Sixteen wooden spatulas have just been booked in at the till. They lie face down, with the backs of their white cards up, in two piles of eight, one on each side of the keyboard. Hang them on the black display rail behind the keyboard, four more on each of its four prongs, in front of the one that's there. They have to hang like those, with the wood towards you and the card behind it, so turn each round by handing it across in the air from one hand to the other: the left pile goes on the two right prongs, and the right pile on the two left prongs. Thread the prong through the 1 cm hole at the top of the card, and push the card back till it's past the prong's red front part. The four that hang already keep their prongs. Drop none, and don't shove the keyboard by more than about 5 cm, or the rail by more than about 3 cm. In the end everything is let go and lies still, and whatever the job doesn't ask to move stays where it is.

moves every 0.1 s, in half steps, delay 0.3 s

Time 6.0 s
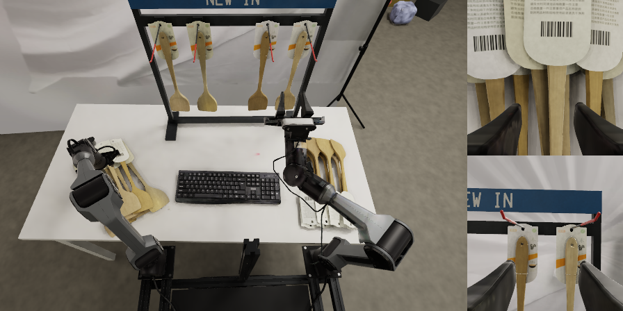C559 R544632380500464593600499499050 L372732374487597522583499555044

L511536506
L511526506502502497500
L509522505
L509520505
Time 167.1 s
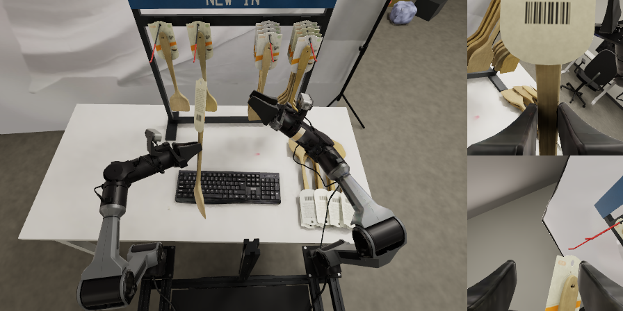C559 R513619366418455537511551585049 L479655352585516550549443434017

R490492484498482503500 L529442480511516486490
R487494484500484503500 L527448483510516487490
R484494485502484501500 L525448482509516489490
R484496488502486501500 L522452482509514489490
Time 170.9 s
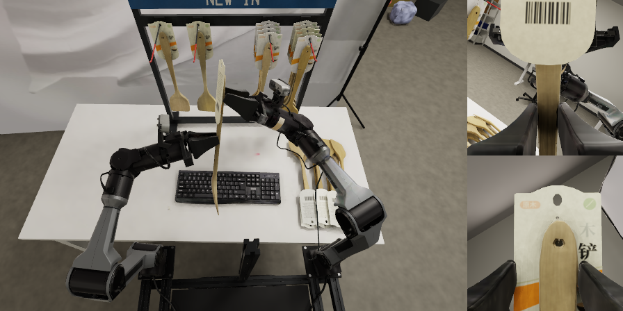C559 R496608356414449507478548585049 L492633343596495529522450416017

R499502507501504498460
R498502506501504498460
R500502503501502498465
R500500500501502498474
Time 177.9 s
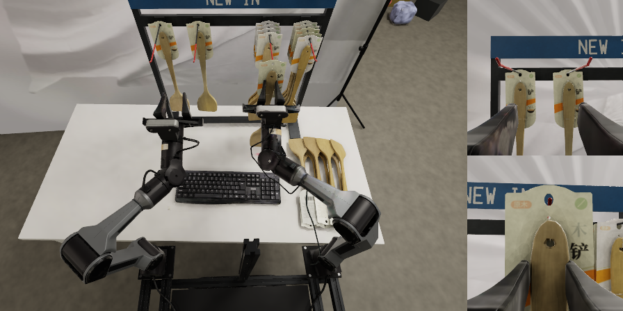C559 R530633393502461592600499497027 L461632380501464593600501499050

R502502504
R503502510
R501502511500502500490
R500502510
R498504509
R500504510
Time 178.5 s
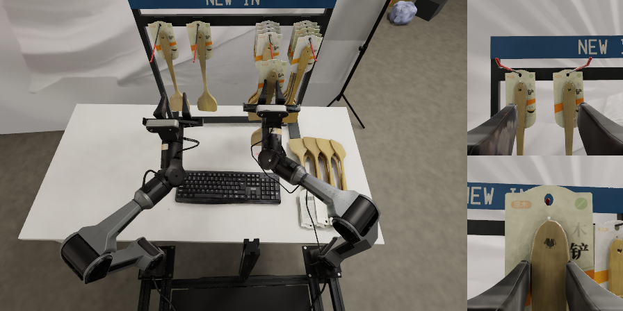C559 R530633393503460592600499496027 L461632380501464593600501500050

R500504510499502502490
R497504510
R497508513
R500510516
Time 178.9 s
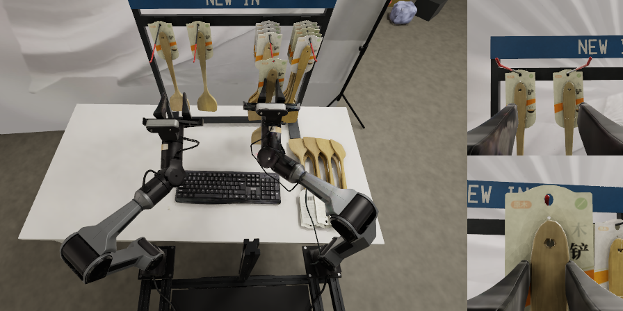C559 R530633395504460592600499495027 L461632380501464593600501500050

R502510514499502502490
R500506516
R499502514500502503490
R499500517
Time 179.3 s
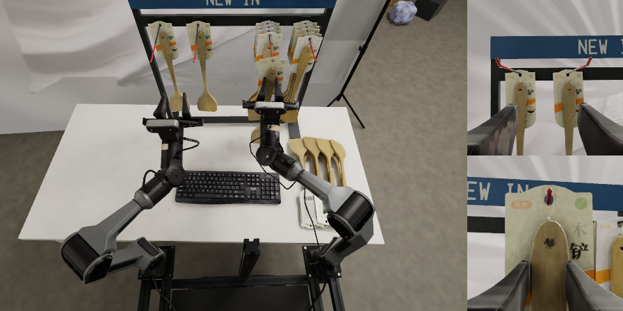C559 R530634397505460592600498494027 L461632380501464593600501500050

R499500517
R501502511
R499502504
R496502502
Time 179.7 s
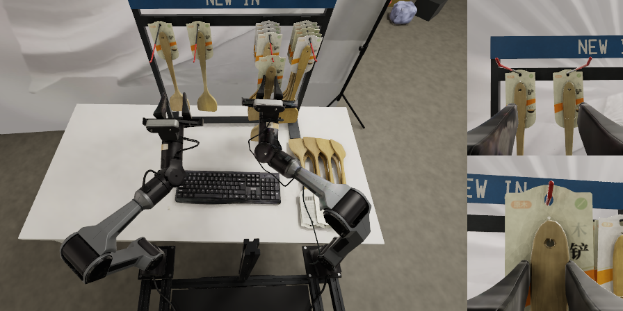C559 R530634400506460592600499492027 L461632380501464593600501500050

R496502502
R496504502
R496504502
R496504502
R497502500
R497502500
R497502500
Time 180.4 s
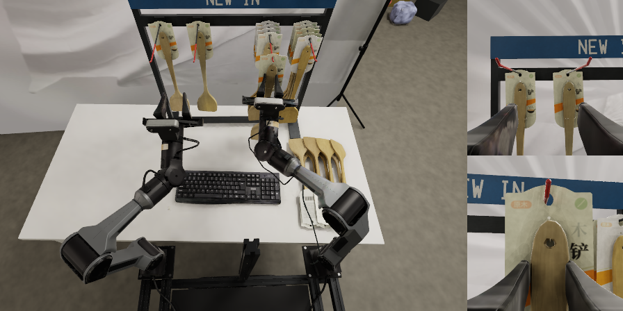C559 R531634401507460591600499492027 L461632380501464593600501500050

hold
hold
hold
R499500530500498500490
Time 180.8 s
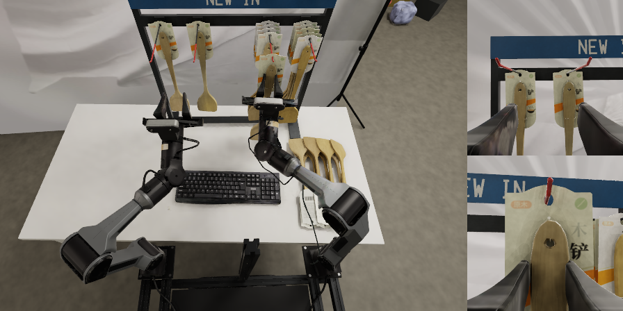C559 R530634401507460592600499492027 L461632380501464593600501500050

R498500560498494499490
R499500568498492499490
R499500576500490497490
R498498580500490497490
R498498570501492498490
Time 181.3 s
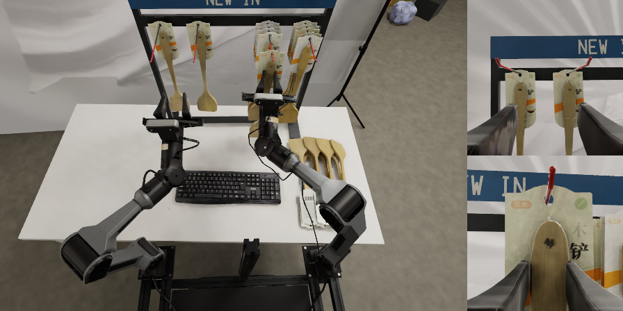C559 R530634406505461592600500494027 L461632380501464593600501500050

R498500557
R498498544
R499498527500500500524
R502500514498500499524
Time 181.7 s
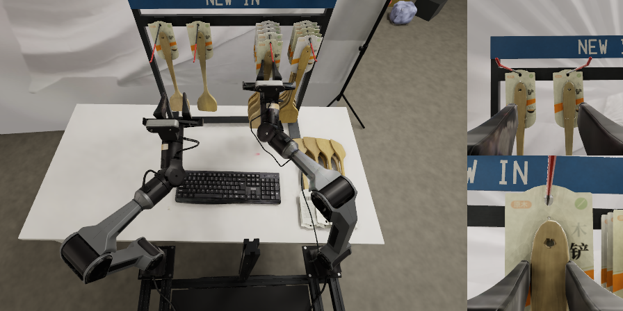C559 R530635419501461592600499499027 L461632380501464593600501500050

R502500504498500499519
hold
hold
hold
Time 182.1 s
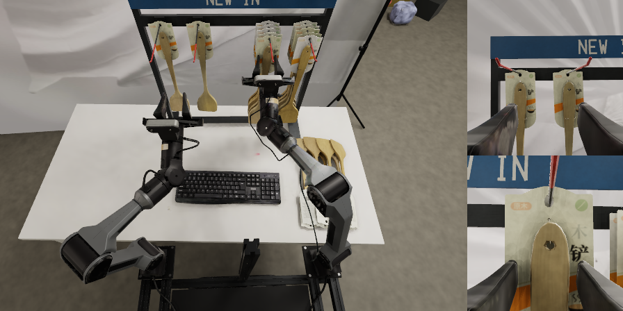C559 R530635423500461592600499500048 L461632380501464593600501500050

hold
hold
hold
R501502470500500500540
R502504440500500500540
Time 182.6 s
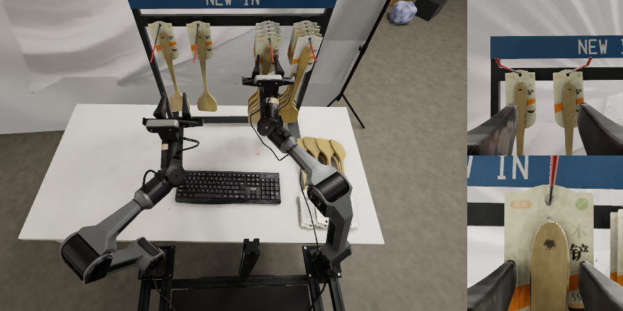C559 R530635423499462592600499500049 L461632380501464593600501500050

R502504430502500501536
R516512428495498503517
R534526435483494505506
R543538442478492505500
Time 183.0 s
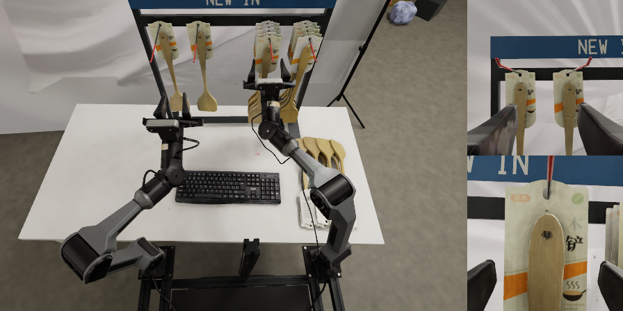C559 R530637421499463593600497500082 L461632380501464593600501500050

R550548456475490506500
R556558465472490506500
R556562471469490506500
R556562468469490506500
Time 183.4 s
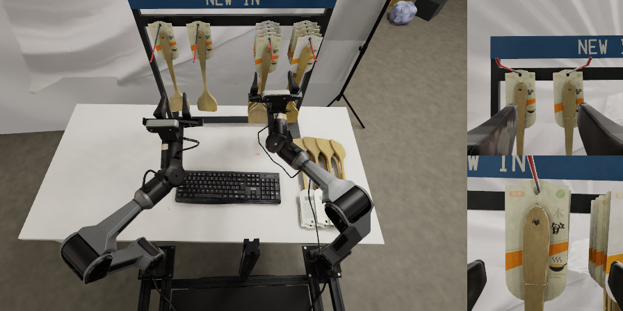C559 R535640409497471596600498503099 L461632380501464593600501500050

R556562465469488506500
R556564465469488506500
R552564460469490506500
R549562455471490505500
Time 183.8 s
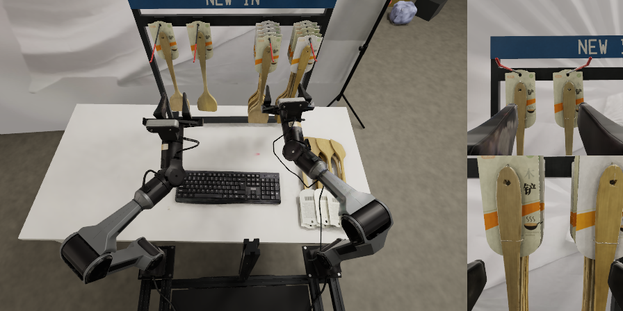C559 R545650404492487599600501508099 L461632380501464593600501500050

R549562452469490504500
R547560448469490504500
R545560444469492504500
R543562442468494502500
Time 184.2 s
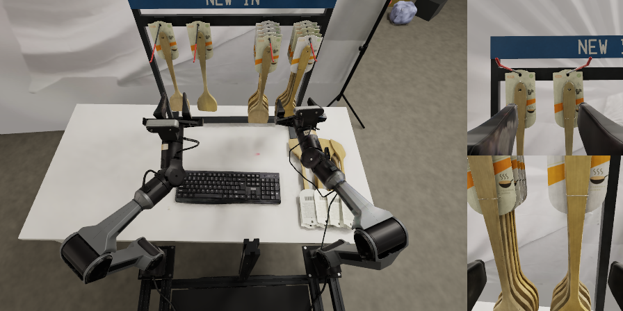C559 R554660398488504599599507512099 L461632380501464593600501500050

R528544458479496501500
R526542457477496500500
R531546448476498499500
R537554440470498499500
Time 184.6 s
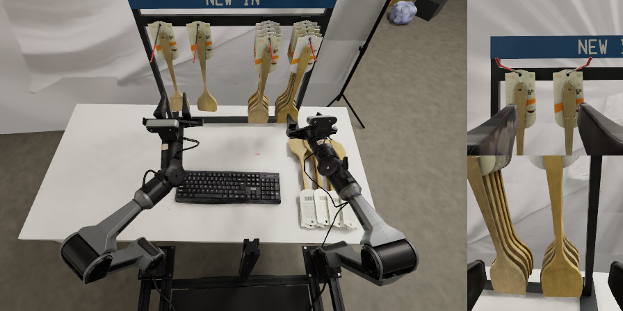C559 R562669389484521596598511514099 L461632380501464593600501500050

R539558434467500497500
R539560431465502495500
R537556435467504497500
R535556433465506495500
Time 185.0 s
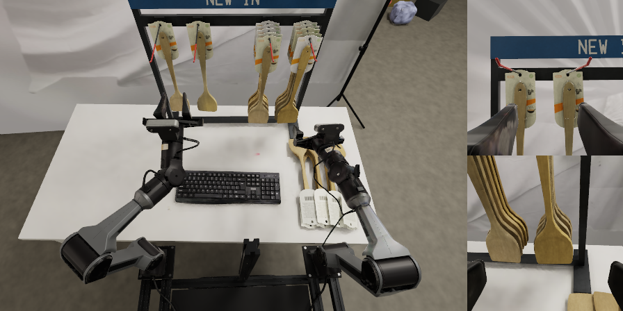C559 R568675381482534592598512514099 L461632380501464593600501500050

R535554431465508495500
R534550435468508495500
R534550432468508495500
R533552429465510495500
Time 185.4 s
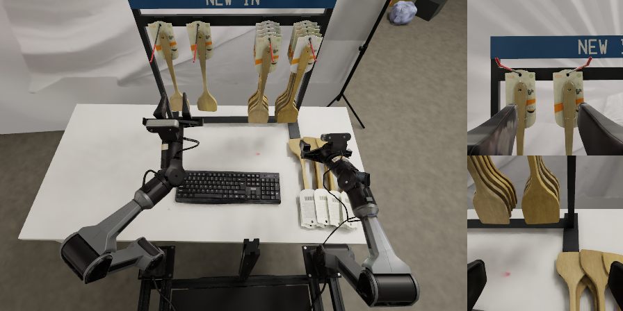C559 R574683371485551585599512510099 L461632380501464593600501500050

R528546436470510496500
R526548432467510497500
R526550429467512497500
R522546433470510496500
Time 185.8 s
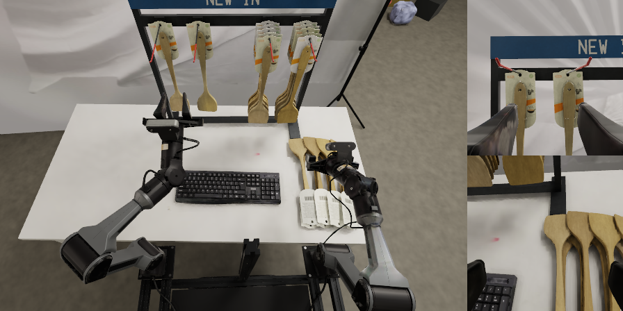C559 R578689362490564576599511505099 L461632380501464593600501500050

R522546431470512496500
R522544431470512496500
R519544431470512496500
R515532453478508498500
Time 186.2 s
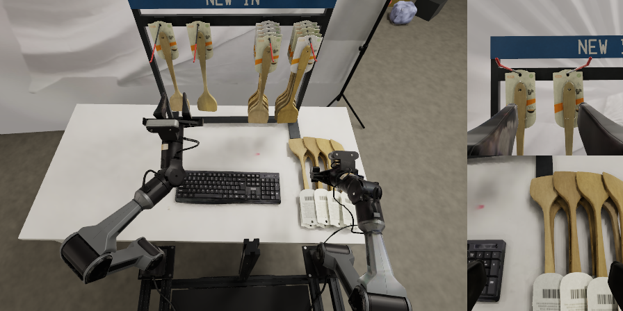C559 R583696351495576564600509497099 L461632380501464593600501500050

R511526460481506498500
R511524463484506498500
R511524463485506496500
R509522466487506497500
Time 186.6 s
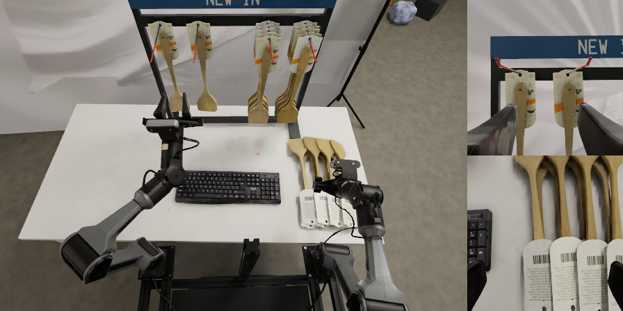C559 R586702341500586551599506491099 L461632380501464593600501500050

R510518472490506497500
R507516475491504498500
R507516478491504498500
R506516479491504498500
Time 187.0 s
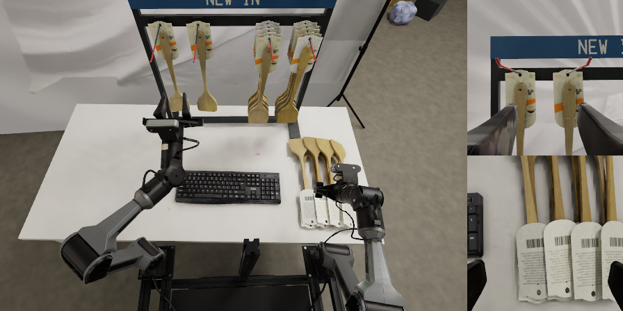C559 R587704336502589545599503489099 L461632380501464593600501500050

R506516479491504498500
R505514481493504499500
R504512485
R503510490
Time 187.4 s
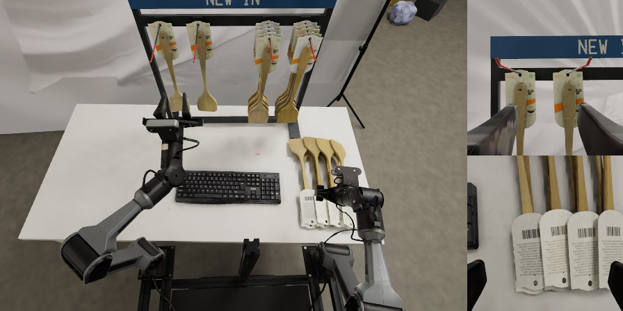C559 R588705333503591541599502487099 L461632380501464593600501500050

R502508494
R501506496
R501506496
R501506496
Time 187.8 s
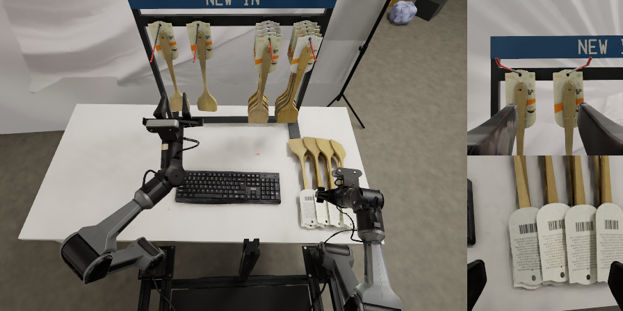C559 R588706332504592540599502486099 L461632380501464593600501500050

R500504497
hold
hold
hold
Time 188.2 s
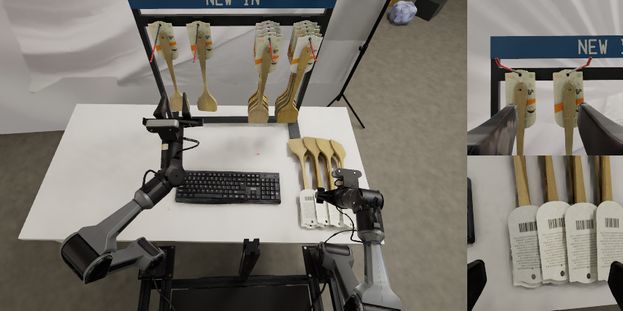C559 R588707331504592539599502486099 L461632380501464593600501500050

hold
R517506524503498502460
R537512547506498505460
R545514562511494506460
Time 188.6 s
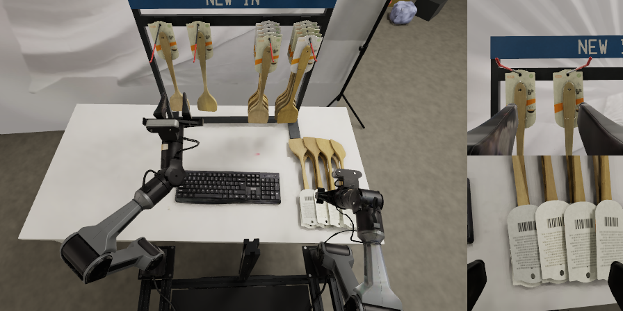C559 R588707331504592539599502485099 L461632380501464593600501500050

R547518573511494506478
R549518577512494507491
R549516577512496507500
R552514580512496507500
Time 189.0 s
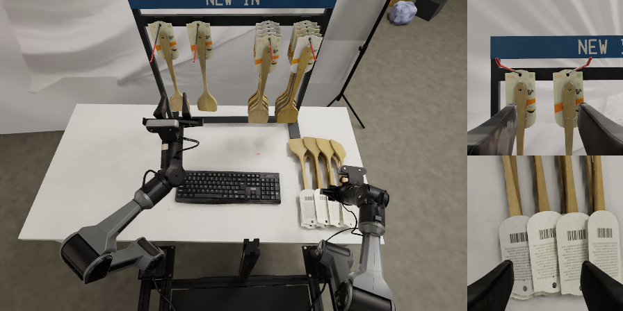C559 R594709336503591541599504485049 L461632380501464593600501500050

R554514584513496506500
R553514581513496506500
R555518579513498506500
R556518580515498507500
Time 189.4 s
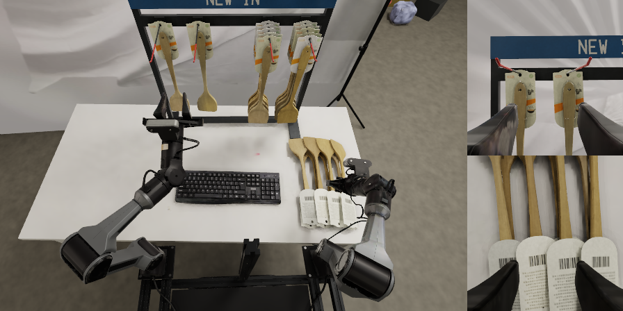C559 R601713346497590543599509488045 L461632380501464593600501500050

R554520576513498506500
R553526575513498506500
R551532577513498506500
R551534574512498504500
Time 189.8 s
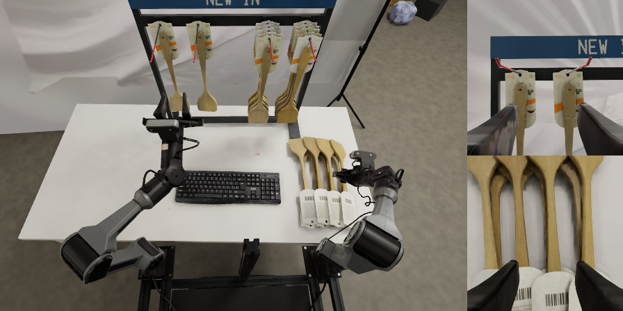C559 R609718357492588547599514491045 L461632380501464593600501500050

R545542569512500504500
R540552565512500504500
R537556560509500505500
R527556547509502502500
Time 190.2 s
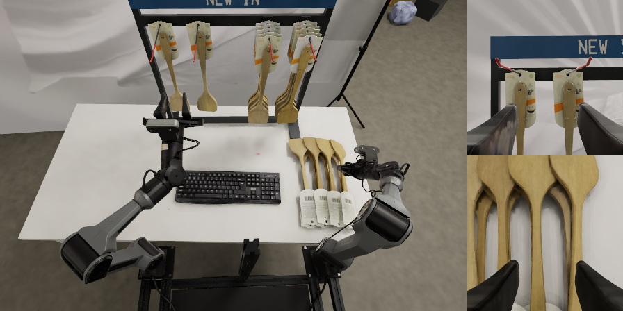C559 R615724368487585551598519494045 L461632380501464593600501500050

R517548534507502501500
R510542523
R503540515
R500538510
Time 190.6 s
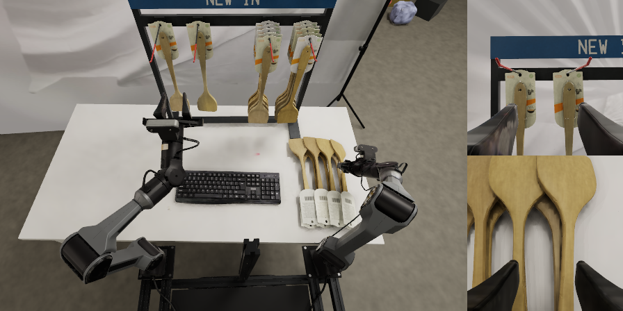C559 R619733376484583554597522495045 L461632380501464593600501500050

R499528507
R498524506
R498522506
R496524505
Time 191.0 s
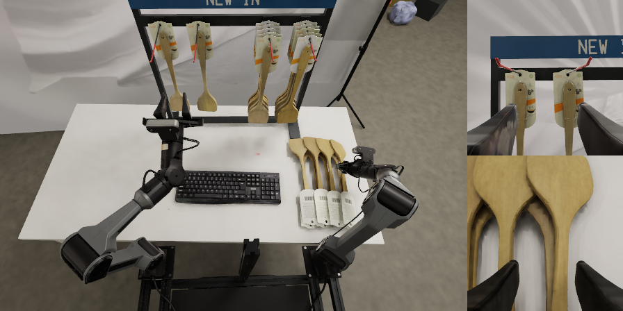C559 R620738378485582556597522495045 L461632380501464593600501500050

R495526503
R495526503
R496520502
R499514502
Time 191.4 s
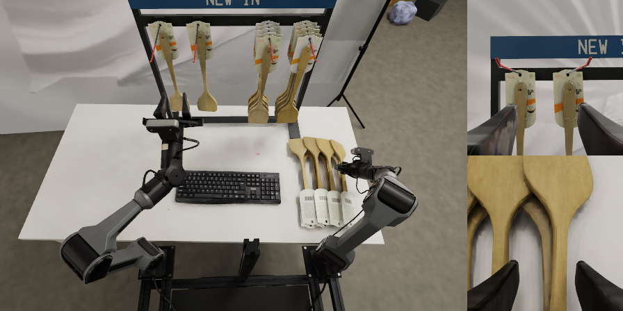C559 R620741378486581556598521494045 L461632380501464593600501500050

R500510503
R500510503
R500510503
R500508503
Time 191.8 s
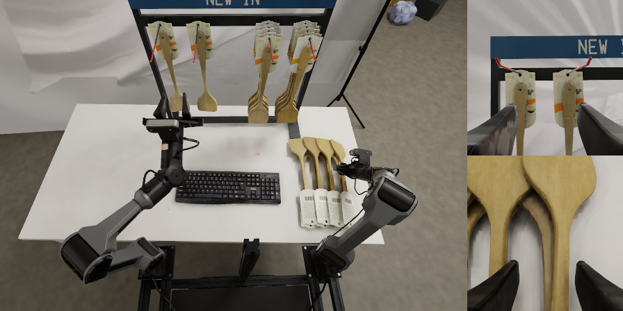C559 R620743378486581556598521494045 L461632380501464593600501500050

R499506502
hold
hold
hold
